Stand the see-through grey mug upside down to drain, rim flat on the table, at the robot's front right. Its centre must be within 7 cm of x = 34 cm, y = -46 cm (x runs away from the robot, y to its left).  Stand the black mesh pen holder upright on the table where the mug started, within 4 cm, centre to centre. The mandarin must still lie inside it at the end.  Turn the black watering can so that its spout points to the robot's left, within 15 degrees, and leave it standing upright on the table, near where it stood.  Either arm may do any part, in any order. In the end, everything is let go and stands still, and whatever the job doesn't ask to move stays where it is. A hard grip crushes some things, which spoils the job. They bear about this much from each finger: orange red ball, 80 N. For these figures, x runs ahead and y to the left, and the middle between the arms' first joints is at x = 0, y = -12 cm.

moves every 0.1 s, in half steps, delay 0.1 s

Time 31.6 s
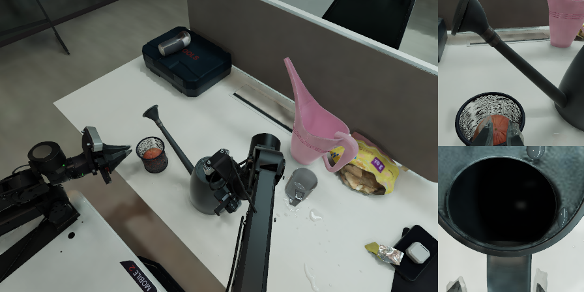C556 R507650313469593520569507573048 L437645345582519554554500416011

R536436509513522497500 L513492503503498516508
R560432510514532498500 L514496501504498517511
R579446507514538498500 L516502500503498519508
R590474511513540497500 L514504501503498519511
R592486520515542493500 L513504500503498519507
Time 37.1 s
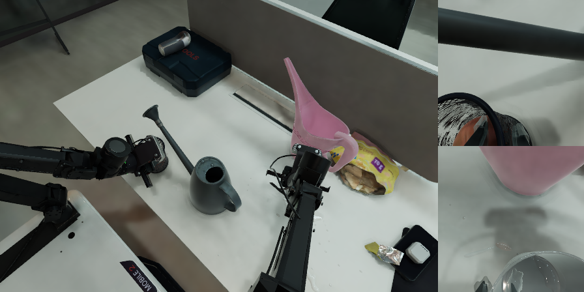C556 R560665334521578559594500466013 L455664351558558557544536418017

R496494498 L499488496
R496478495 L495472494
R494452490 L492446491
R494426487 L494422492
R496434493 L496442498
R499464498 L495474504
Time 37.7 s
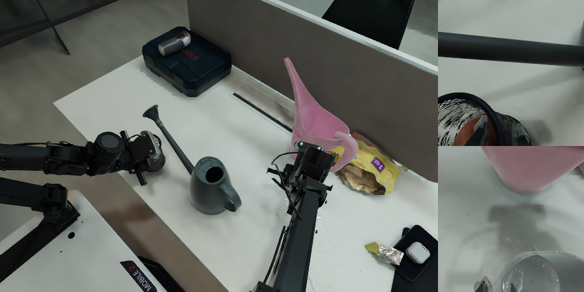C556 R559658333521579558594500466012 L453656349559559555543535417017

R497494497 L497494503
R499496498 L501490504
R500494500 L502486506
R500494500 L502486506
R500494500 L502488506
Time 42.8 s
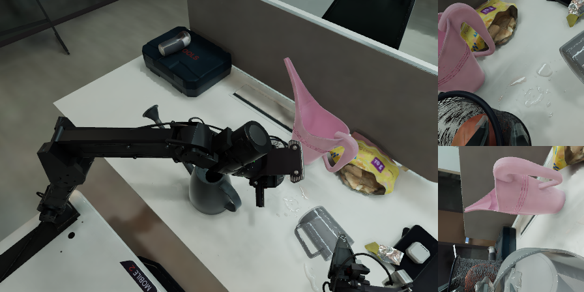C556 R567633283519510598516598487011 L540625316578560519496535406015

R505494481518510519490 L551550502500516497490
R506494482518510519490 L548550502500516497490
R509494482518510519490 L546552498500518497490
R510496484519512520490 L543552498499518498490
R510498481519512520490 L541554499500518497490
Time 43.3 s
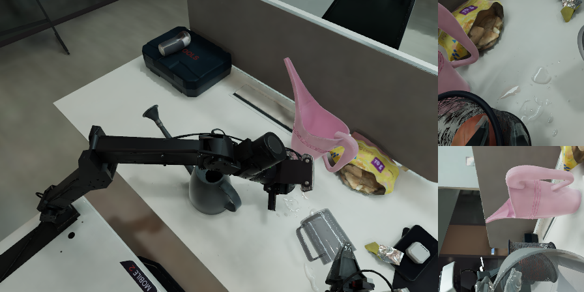C556 R567631279524500597502600500011 L551640318579561511486535407015

R509498482518512519490 L536554499500516497490
R510496484518512519490 L534552497499514496490
R510498484518512522490 L530542496497510497490
R510498484518514522490 L526534494499506496490
R509500489512510514490 L515516496
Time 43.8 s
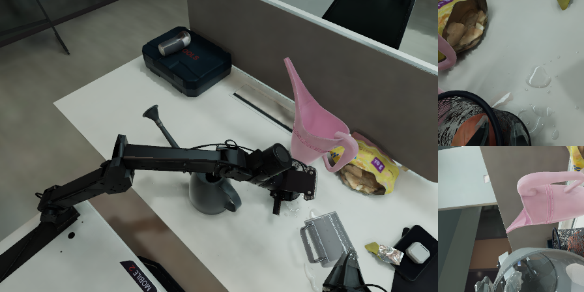C556 R568630275532491594488598513011 L558655319579561505479534408015

R509500489513510513490 L513512497
R507502489513510513490 L513514497
R508502491510510512490 L512518495
R506500492510508512490 L509516495
R506502492513508513490 L510506497
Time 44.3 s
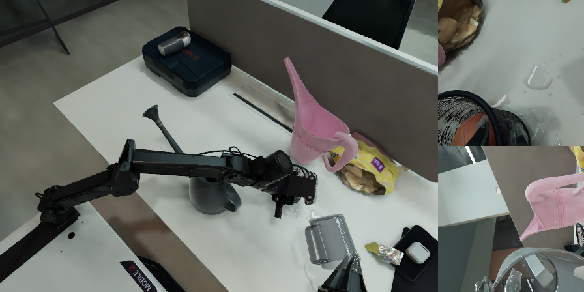C556 R569630273539487591479595522011 L561661319579561505479535408015

R506500492512508511490 L510502497
R505500493509508508490 L507500496
R505502493509508511490 L506502498
R505500493512508511490 L507502496
R506500492512508511490 L507504496
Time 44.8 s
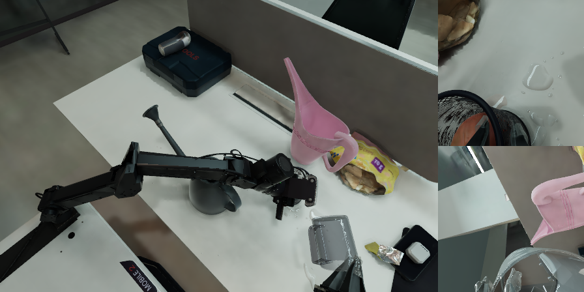C556 R569629272543484589473591530011 L562664319579560505479535409015

R505500493509506508490 L505504496
R505504496505506506490 L502504496
R503504497 L500504497
R505504496 L499504496
R505504496 L497506497
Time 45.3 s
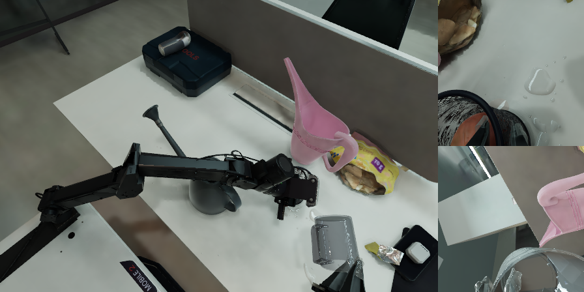C556 R569629271546481587470589535011 L563664319581559505480536409015

R505506496 L499504496
R503504497 L499504496
L497506497
L497504497
L497504497
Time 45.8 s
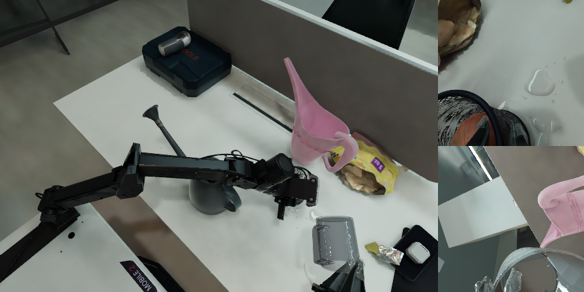C556 R570629271548482586470589536011 L563664319581559505479535409015

L497504497
L497504497
L497504497
L497504497
L497504497
L499504498
L499504498
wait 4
L500500500498500501514
L501498502498500501512
L502496506500500500512
L504496507
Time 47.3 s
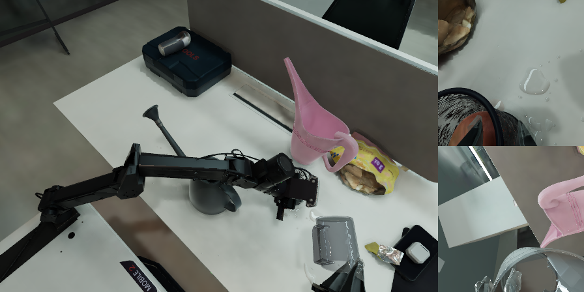C556 R570629271548481586470589536011 L563664318580560502477533409025

L505494509
L505494509
L505494509
L505494509
L497474503497496497500
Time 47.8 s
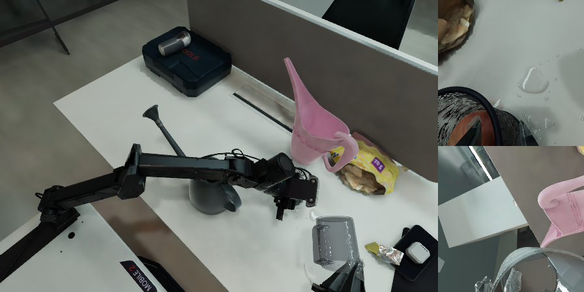C556 R570629271548481586470589536011 L563665318579561502477533409027

L491454492490496498500
L484440484476494496506
L481430477463494497506
L481434471458494496512
L480448473457494499510
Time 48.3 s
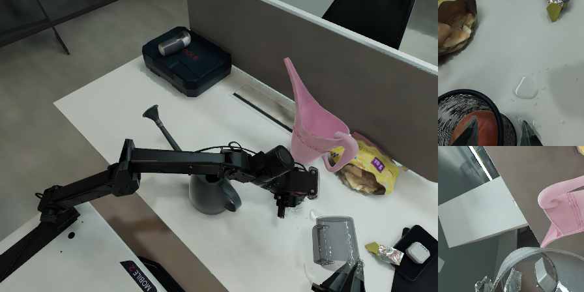C556 R570629271548481586470589536011 L561656315580560496481519404034

L480454473456494500514
L478454471456494500510
L480450470455494499514
L483448470456494497510
L486450470458492496515
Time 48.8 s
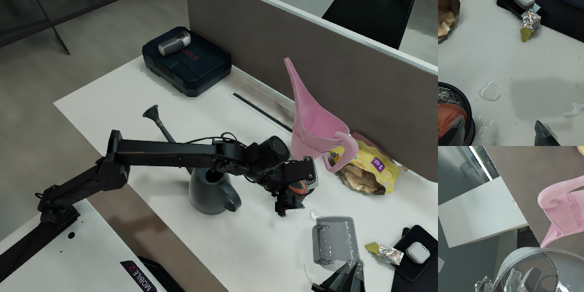C556 R570629271548481586470589536011 L556648309580557480486486402055

L484452472458492496510
L486452470456494495515
L486452467456494495510
L487454469456494495515
L487454469458494496510
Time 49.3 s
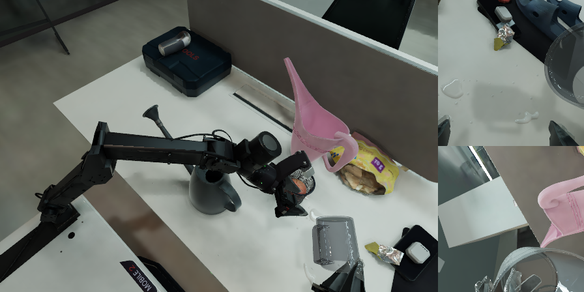C556 R570629271548481586470589536011 L552641303582548469493455411077

L487454469456496495508
L486456470455494496500
L487456472455494496500
L488456473458494496500
L489458475458496496500
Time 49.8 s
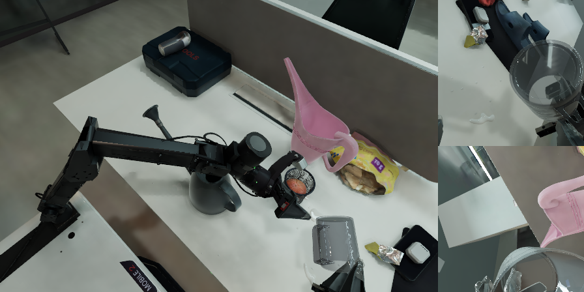C556 R570629271548481586470589536011 L549635297584536460498428431086

L489460475456496495500
L489462478459494495500
L489462478462494495500
L493466485475498495500
L496474493488500495500
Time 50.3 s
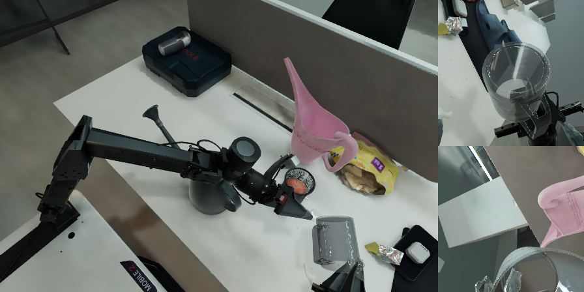C556 R570629271548481586470589536011 L548630292586523455501411455086

L499484498
L497486500
L497486500
L497488500
L499490498
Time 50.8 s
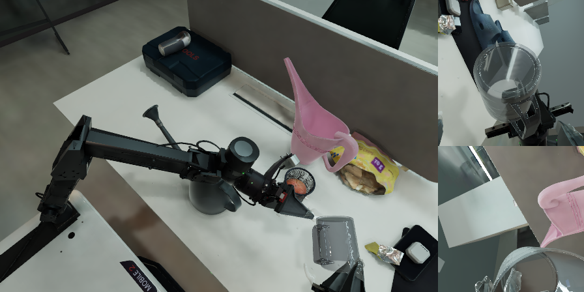C556 R570629271548481586470589536011 L547629292587521455500409458086

L500494500
hold
hold
L520502493
L541506484
L552518478
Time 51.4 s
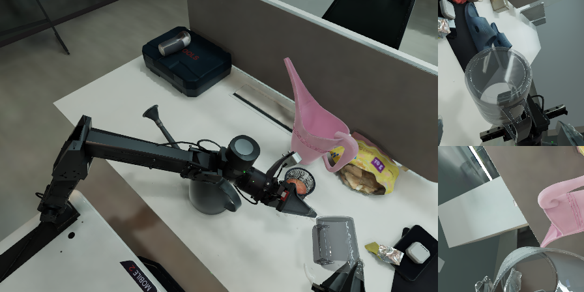C556 R570629271548481586470589536011 L550626291587518455497409458086

L549534475501498507500
L531530487501498507500
L526522491
L529516491
L524520491
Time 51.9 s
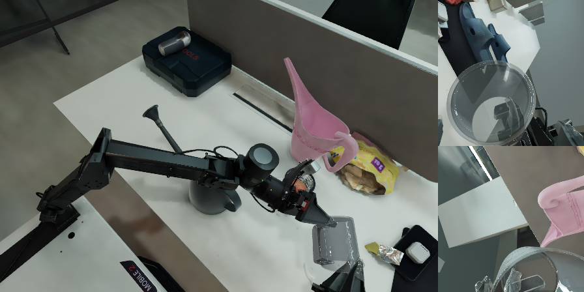C556 R570629271548481586470589536011 L558627287587518454496409458086

L518526487501498507500
L518522490
L519520492
L515520493
L515518493
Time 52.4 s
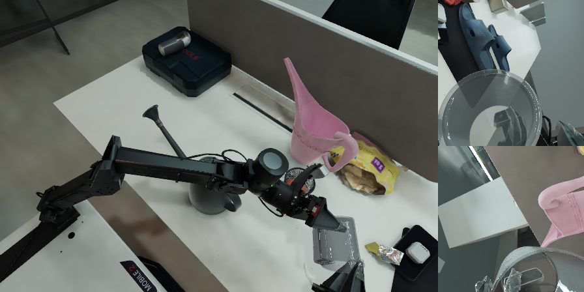C556 R570629271548481586470589536011 L562629285587519455497409458086

L515518493
L515520493
L512520493
L507518496501498504470
L504518499500498503470
